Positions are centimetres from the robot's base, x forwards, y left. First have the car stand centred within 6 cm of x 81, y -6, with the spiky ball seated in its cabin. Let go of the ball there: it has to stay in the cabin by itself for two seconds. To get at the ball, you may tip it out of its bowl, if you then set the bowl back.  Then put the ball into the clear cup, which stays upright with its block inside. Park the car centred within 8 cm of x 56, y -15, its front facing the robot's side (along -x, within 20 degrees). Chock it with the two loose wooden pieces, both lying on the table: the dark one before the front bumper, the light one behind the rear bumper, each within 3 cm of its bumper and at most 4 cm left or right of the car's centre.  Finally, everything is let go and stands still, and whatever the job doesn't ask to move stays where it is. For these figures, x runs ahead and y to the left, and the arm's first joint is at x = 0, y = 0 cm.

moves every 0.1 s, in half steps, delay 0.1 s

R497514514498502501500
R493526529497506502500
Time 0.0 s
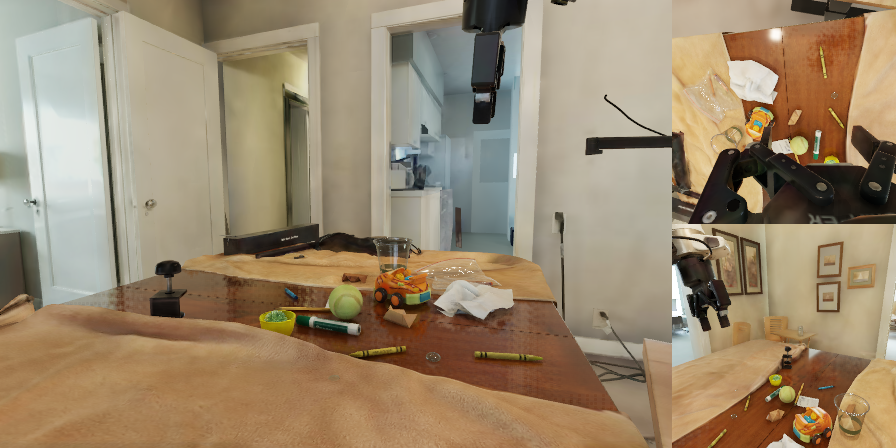C507 R553483384504597524458523412088e650406304

R488542548494510502500
R482556564494514502500
R482564574492516503500
R479566578494516502500
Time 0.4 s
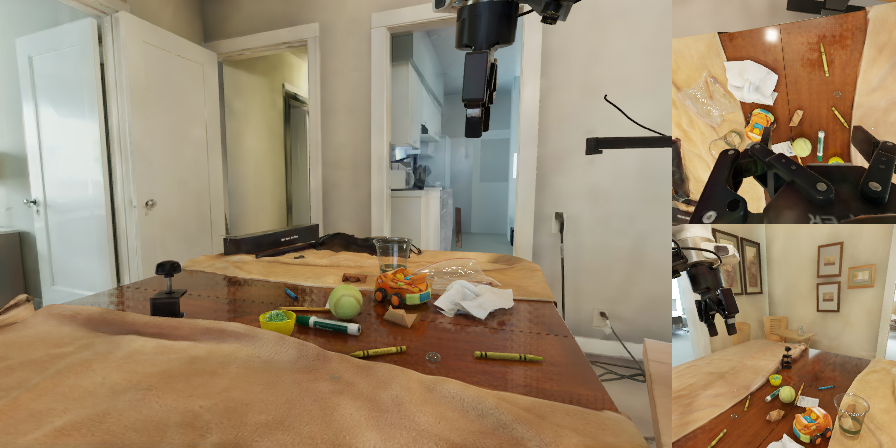C507 R552489389504598521454520413088e645403307

R478562579494516502500
R476558580494516502500
R474556581495516503500
R474556584495516503500
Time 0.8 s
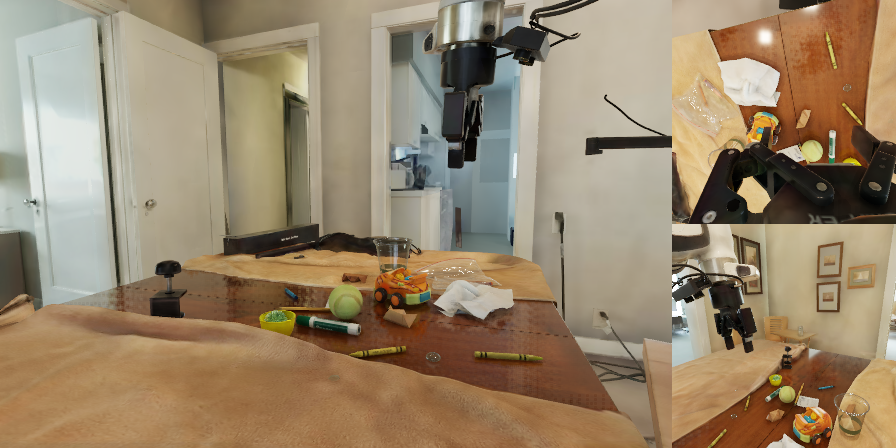C507 R550499399504599516448515416088e635398315

R474558584494516502500
R474558584494516502500
R473560582492516503500
R472560581492516503500
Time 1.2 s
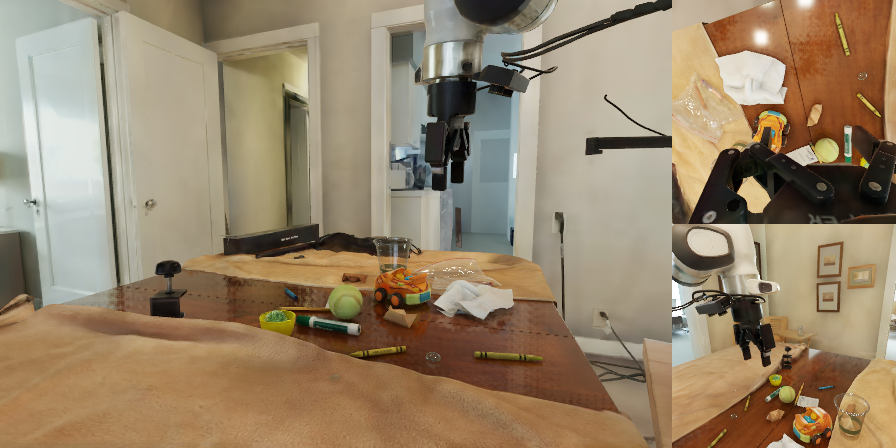C507 R547507409504599512442512419088e624395325

R470562579492518503500
R470562579493518504500
R469562580492516505500
R472562581492516505500
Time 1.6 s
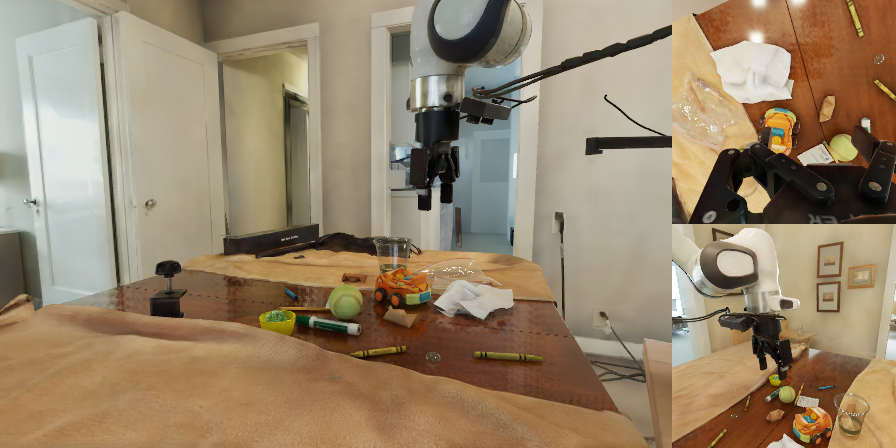C507 R545516419504600508436509424088e614395336

R473562582492516505500
R473560582493514504500
R477546563495508503500
R478540557495506503500
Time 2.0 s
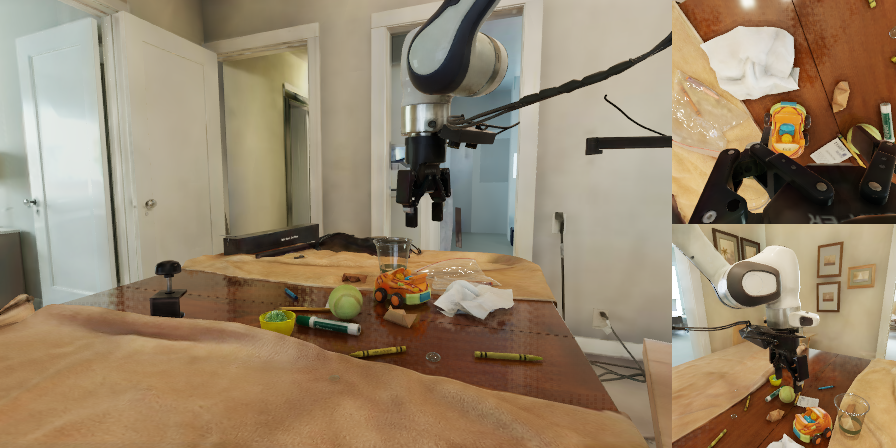C507 R542525429503600504429505429088e604397347

R481534551495506503500
R481530548496506505500
R485526546498504504500
R487524539
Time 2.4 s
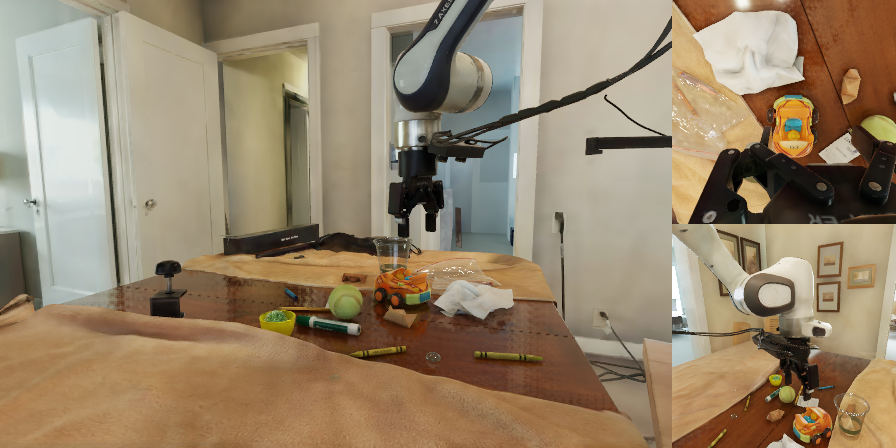C507 R540530434502600501427503432088e598400353

R487520535498502504500
R488516529
R490514528
R491514527498502504500
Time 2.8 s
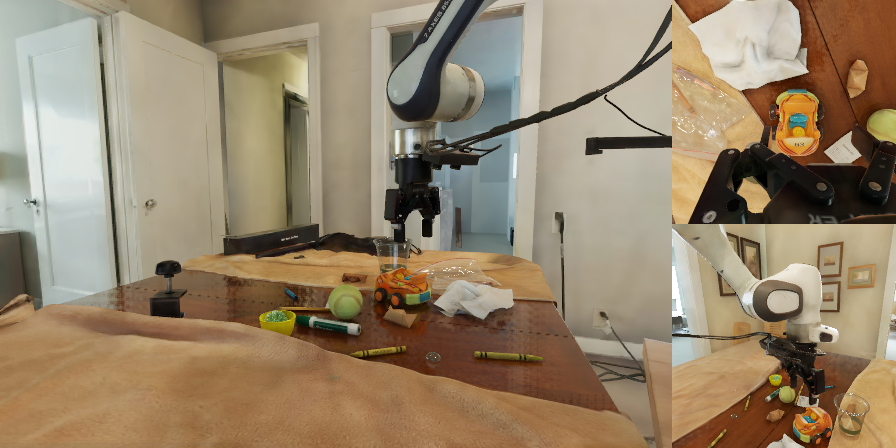C507 R539533438502600500425502433088e595402357

R490514525
R491512523
R493508519
R494504513
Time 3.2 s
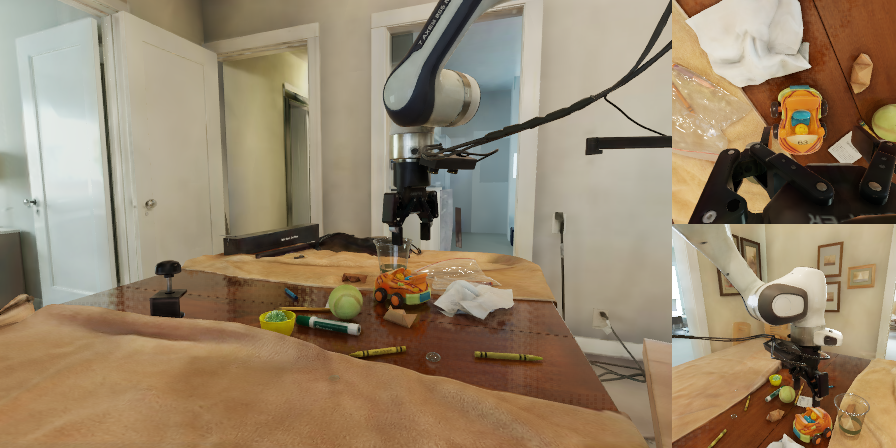C507 R539535440502600499424501434088e594404359

R495502510
R495500510
R497500509
R497500509
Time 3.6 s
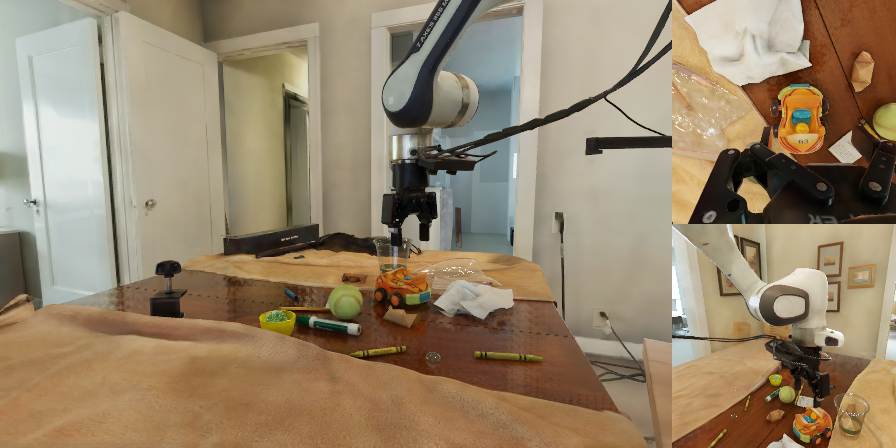C507 R539535441501600499425501434088e593404359

R497500507
hold
hold
hold
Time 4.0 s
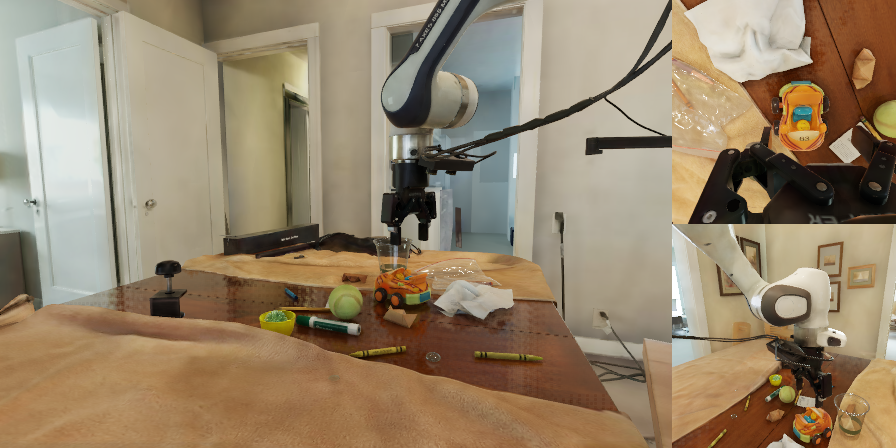C507 R538535442501600499425500434088e593404360

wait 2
R499516498
R497534499
R497556499
R499570498
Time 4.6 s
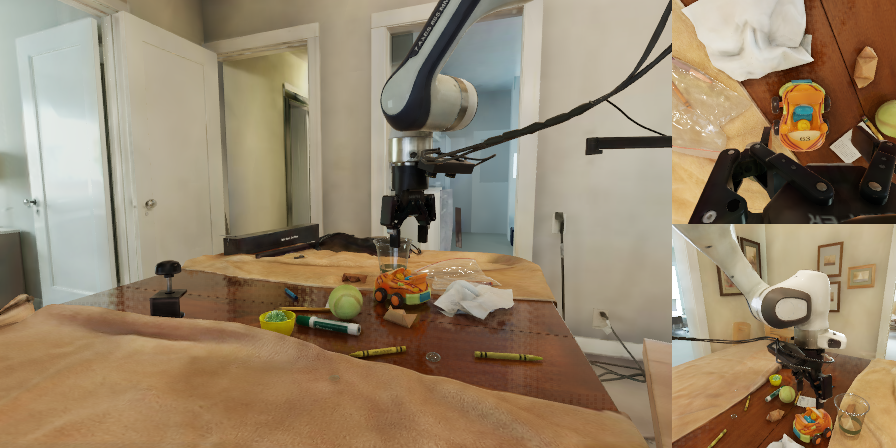C507 R538537442500600499425500434088e592405361

R498558497
R499554496
R498544494
R498536494
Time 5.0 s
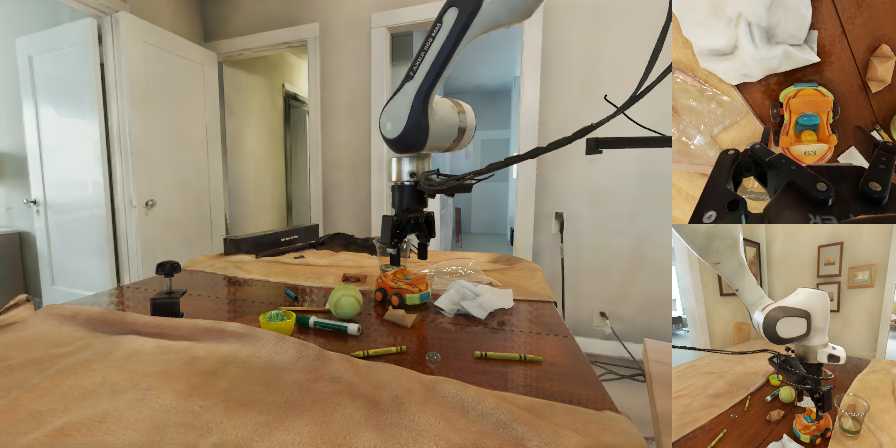C507 R538548442501600499425500434088e588409365

R498532494
R499526496
R499522496
R499520496
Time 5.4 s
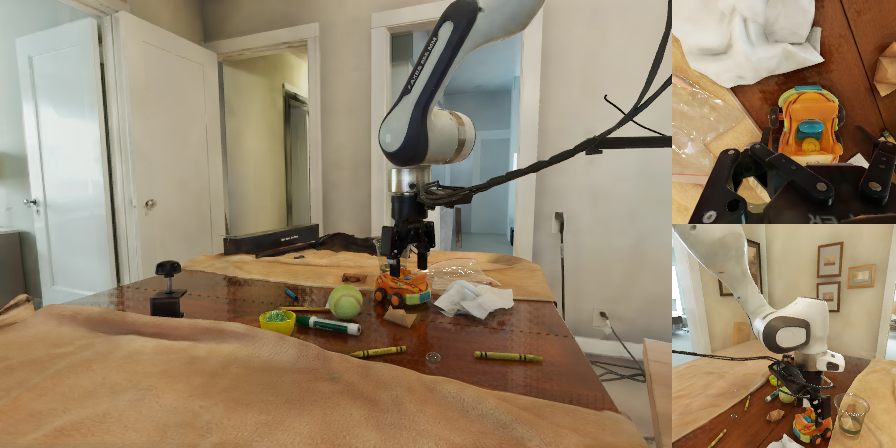C507 R538552442501600499425500434088e586410367

R499520496
R498520497
R498516497
R498510497
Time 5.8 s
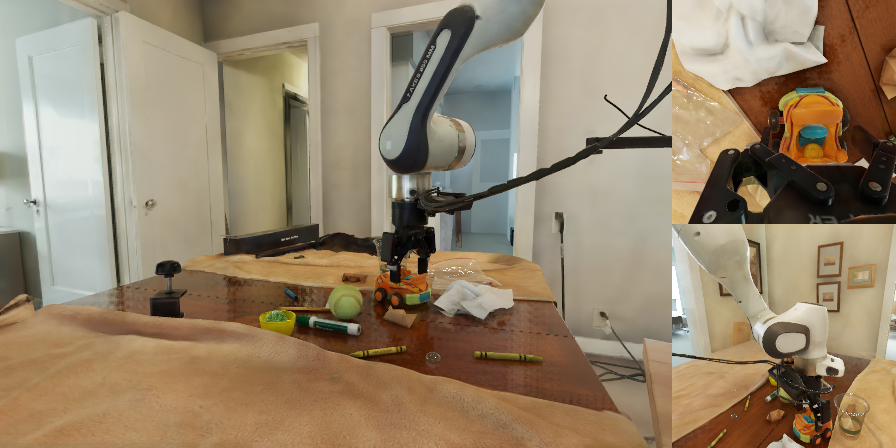C507 R538555442501600500425500434088e585412368

R498504497
R498500497
R496498498
R498498497
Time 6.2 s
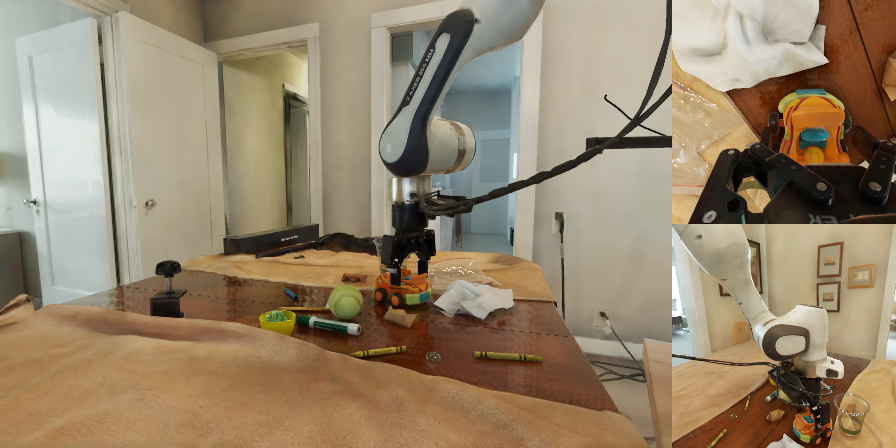C507 R538556442501600499425500434088e585412369

hold
hold
hold
hold
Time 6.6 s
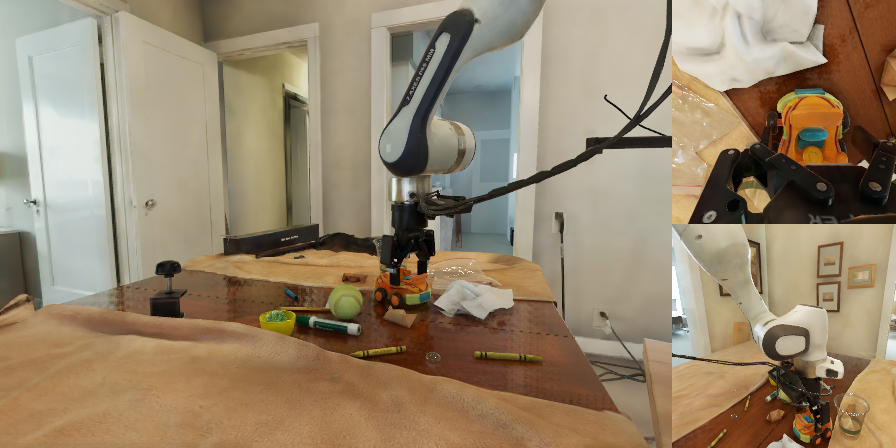C507 R538556442501600499425500434088e585412369

R501498497500500500460
R501498497500500500460
R501498497500500500460
R502498499500502500460
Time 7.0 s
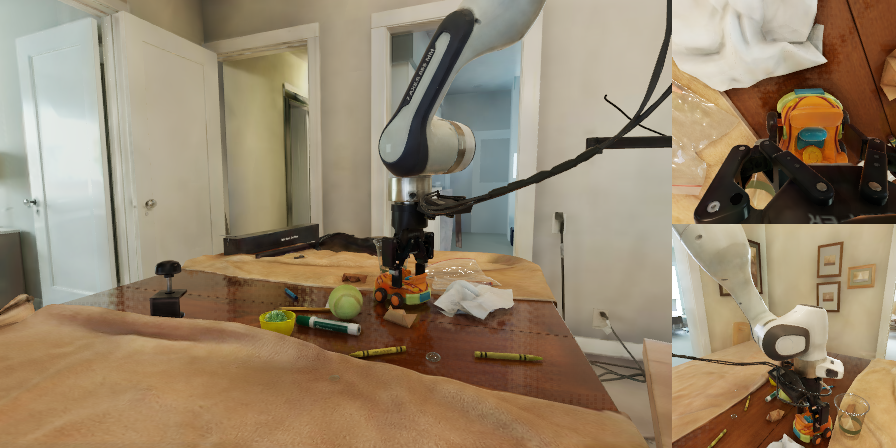C507 R538556442501600499425500434071e585412369

R502498499500502500460
R502498499500502500460
R502498499500500500460
hold
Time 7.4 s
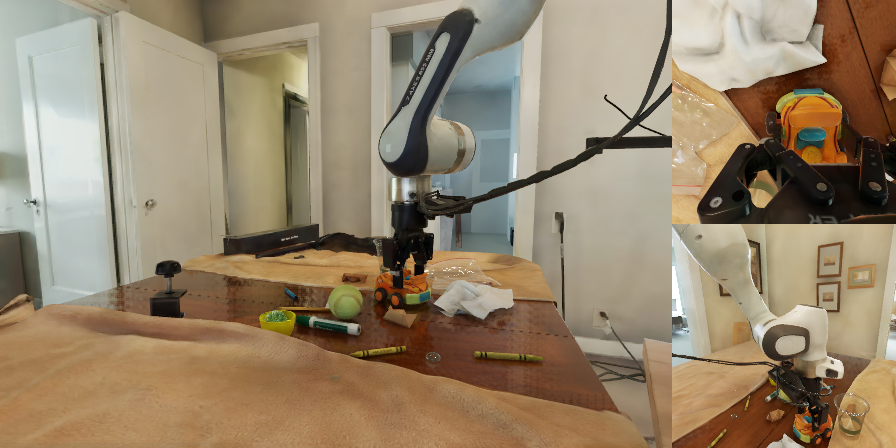C507 R538556442500600499425500434068e585412369

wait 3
R501474497
R499450496
R478424485500504500490
R463404472499508498490
R441410469498512497490
R424424471498514497490
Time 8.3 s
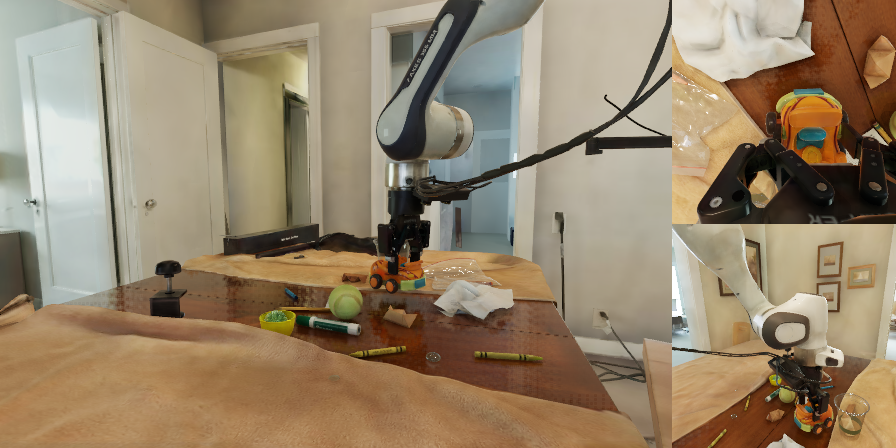C507 R534547441498600500424499436068e587409365

R440450482498510494490
R436468494498510494490
R431476504500512493490
R447484511500510493490
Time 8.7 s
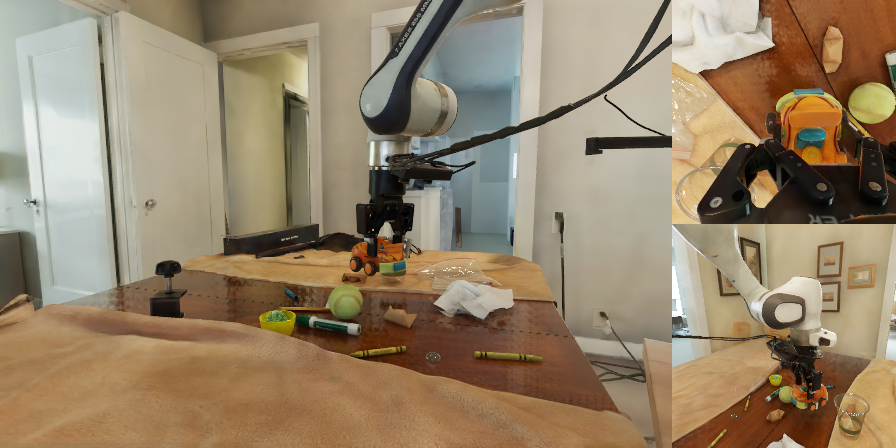C507 R524538437497600500421497439068e587407361

R435490514499510491490
R427494517499512491490
R412496522499514491490
R401498524499514491490
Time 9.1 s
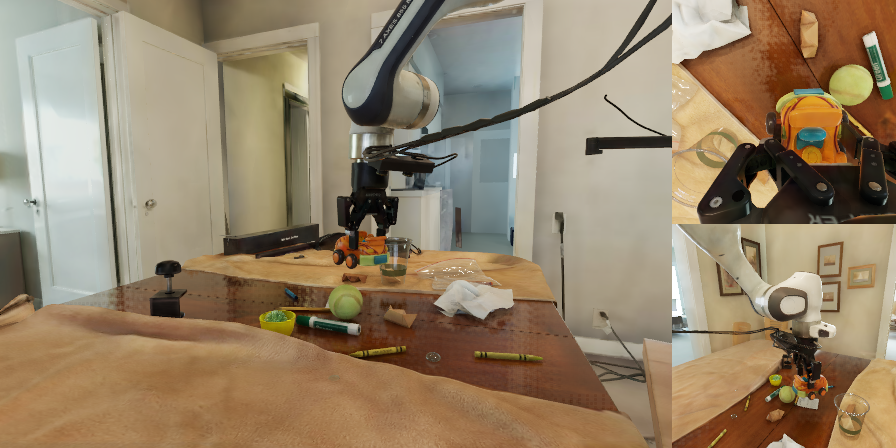C507 R514535438497600499418497443068e584409362

R398500526499514491490
R397504529499514491490
R397506529501514490490
R397510529502514492490
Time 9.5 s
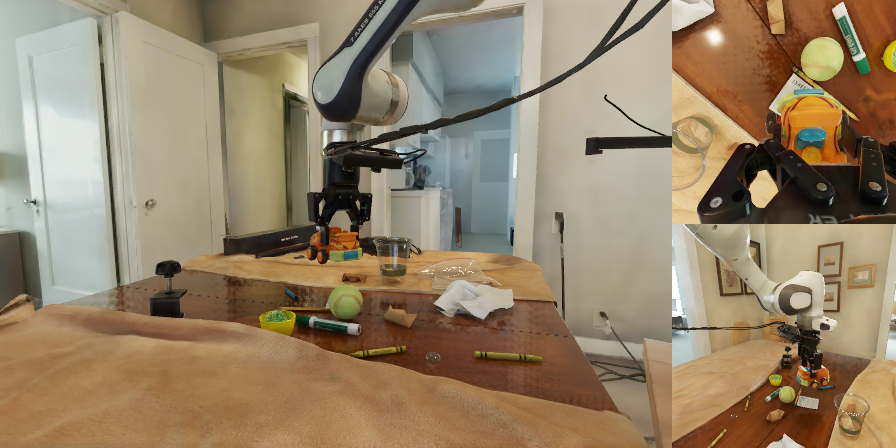C507 R500533439497600499414497448068e577414364

R396514527502516492490
R398518526499516491490
R398524524499516491490
R396528523500514493490
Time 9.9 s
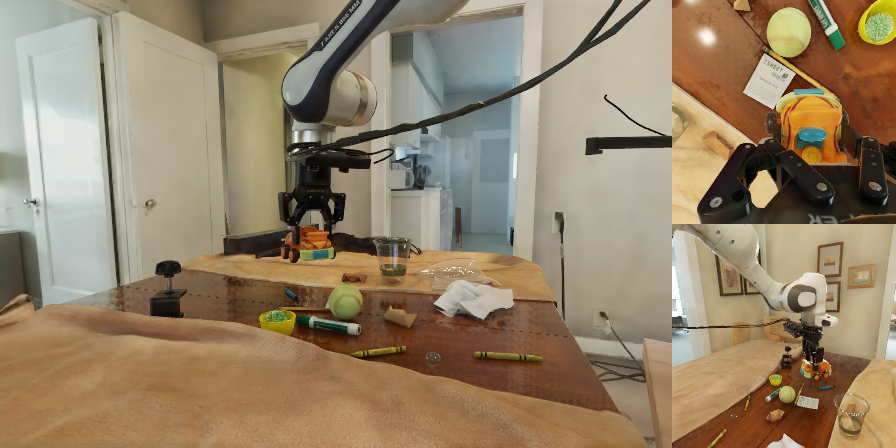C507 R486533441497600499411497454068e570421367

R396536520500514493490
R397544515500516493490
R401556510500516493490
R408562505500516493490
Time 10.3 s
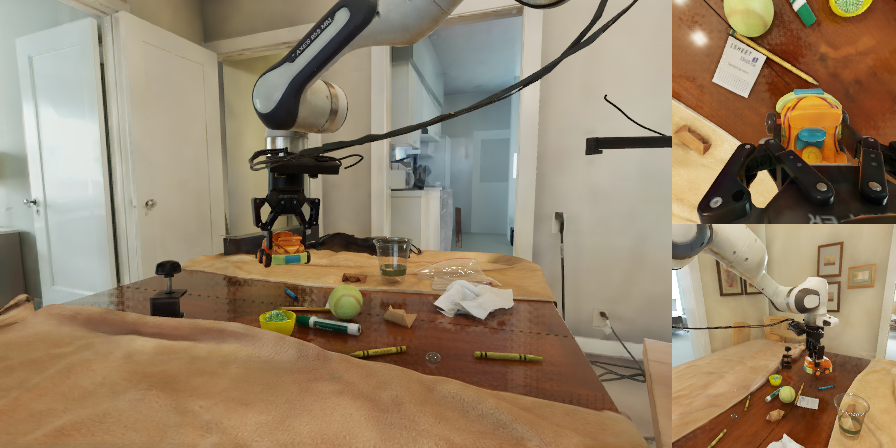C507 R472536443497600499409497459068e562432370

R431554504500512493490
R453558505501510494490
R471558503501508494490
R482556502501506494490
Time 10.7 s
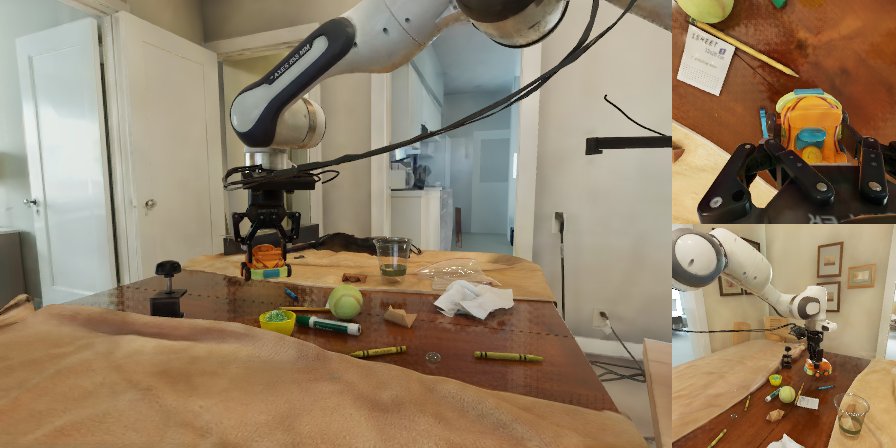C507 R463544443498600499407498464068e556443373

R487546499501504494490
R487540499499504496490
R489536498
R490534499
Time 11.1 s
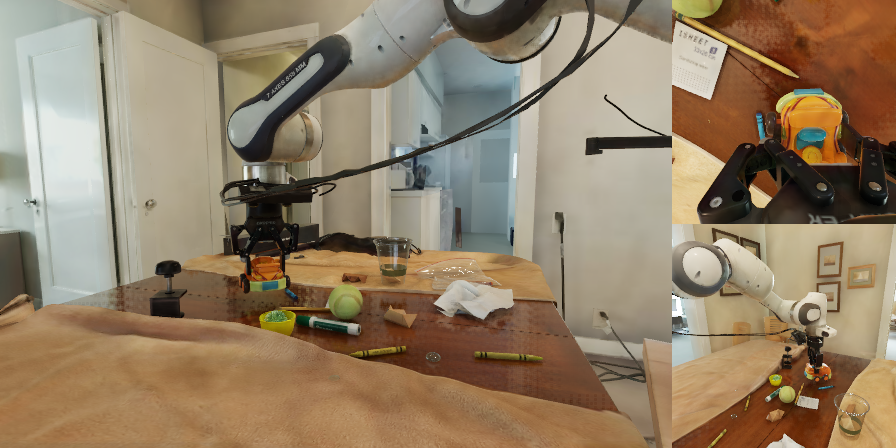C507 R462549443499600499407499464068e554448374

R492532498
R490530499
R490530499
R491532501
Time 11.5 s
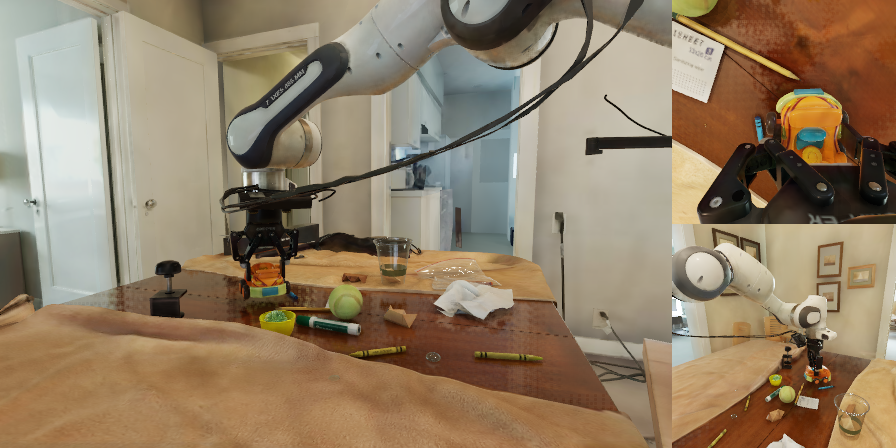C507 R462552443500600498407499464068e554450374

R491528501
R489524502
R489518502
R489516502
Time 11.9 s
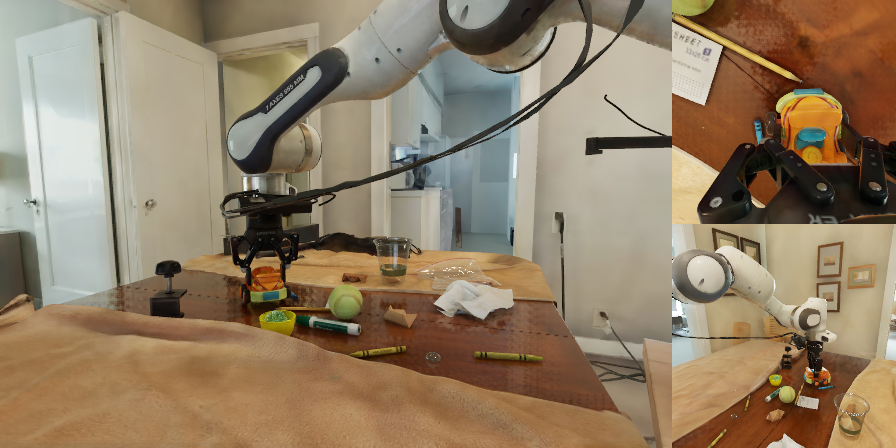C507 R463554443500600498407499464068e553451374

R489514502
R489514502
R491514501
R493510500
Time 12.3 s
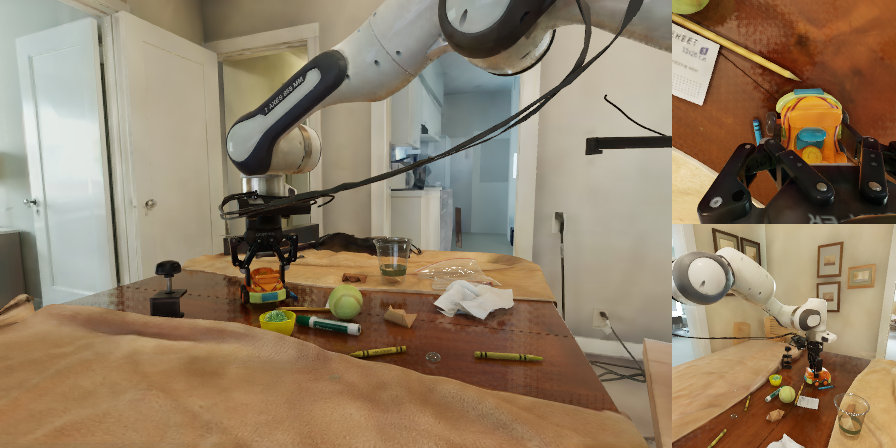C507 R462555443500600498406499465068e553452374

R494506499
hold
hold
R506502501
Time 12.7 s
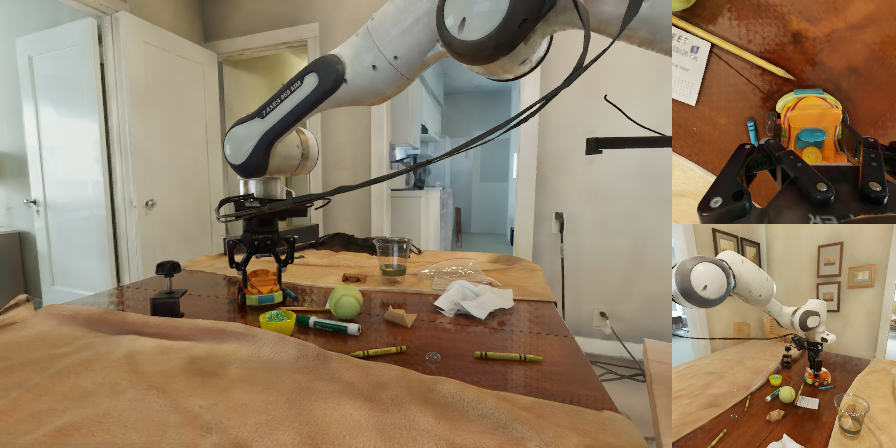C507 R460556443499600499406499466068e552454374

R508502502
R508502502
R508502502
R507502500
R506502498
R506502498
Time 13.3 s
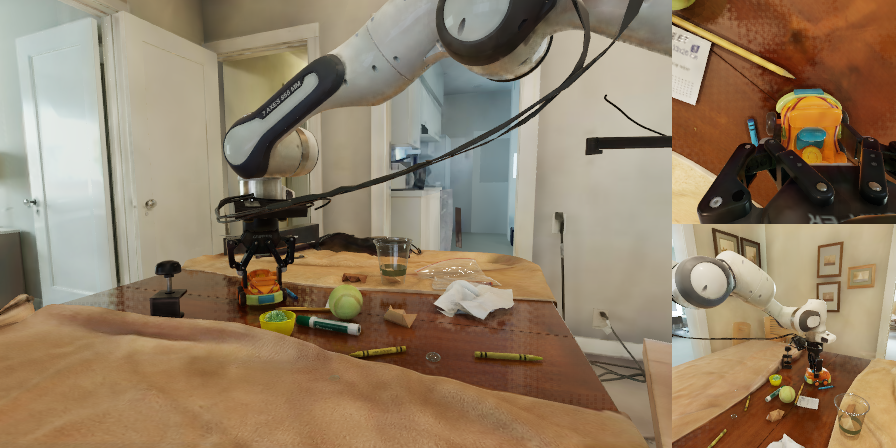C507 R460556443499600499406499466068e552454374

R505502497
R505502497
R505502497501500497521
R503502498500500500521
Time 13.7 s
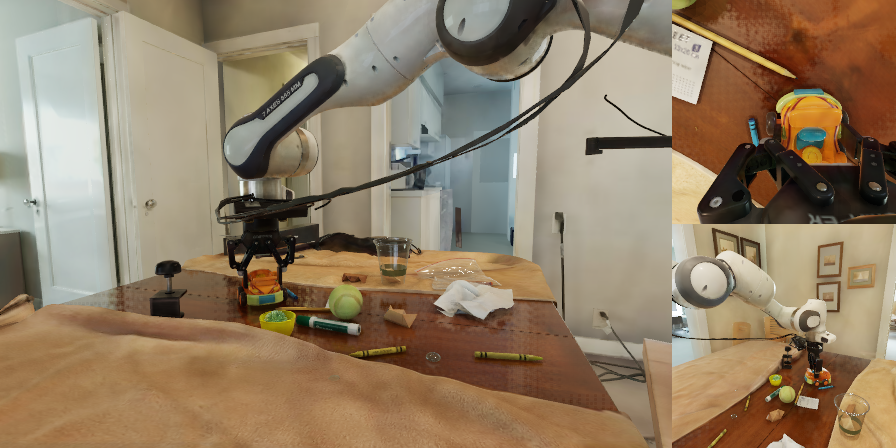C507 R461556444500600499406500466068e552454374

R502500496500500500521
R502500499500500500514
R500496500500500500505
R498494501
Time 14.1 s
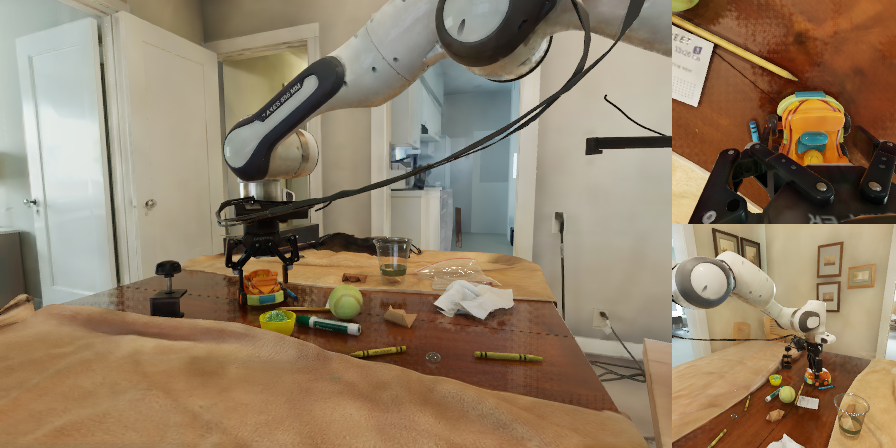C507 R461557443501600499406500466088e552454374

R498494501
R498494501
R498494501
R498494501
R498494501
R500494500
R500468500
R500444500
R506430487488508500500
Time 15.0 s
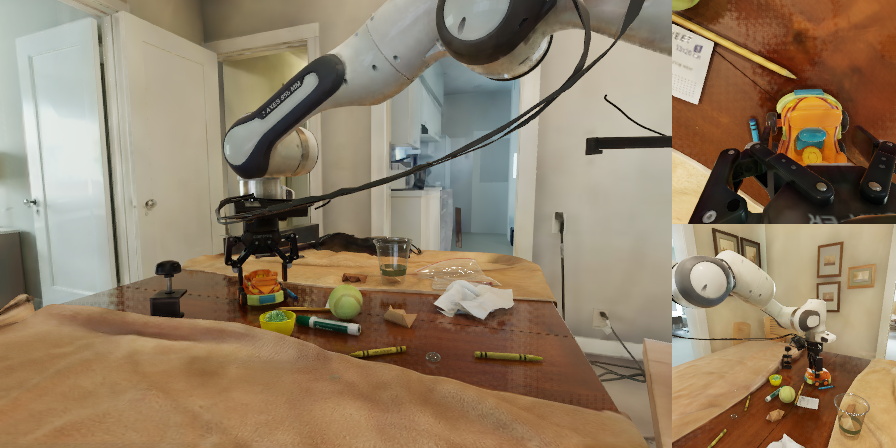C507 R461555444500600500406500466088e552453374

R511424473477514498500
R519444452466522499500
R519464437455526501500
R521484426452528503500
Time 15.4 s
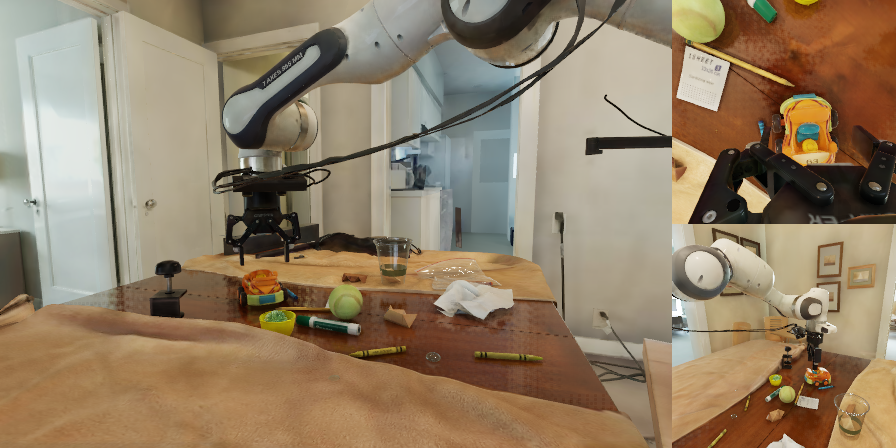C507 R464543439503599488403500474088e554449375

R521492422450528504500
R520494420450530504500
R522492416449530502500
R524490413449530502500
